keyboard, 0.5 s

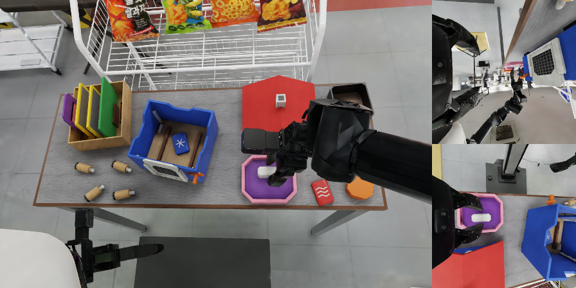R 48 806 238, -30 95 0, 3 1 100, 41. L -215 762 46, 98 13 18, 15 -99 -8, 93. Camera 839, -11 92 37, 99 12 0

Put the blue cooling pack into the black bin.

R> a46 r73 w18 k1 e14 l1 z16
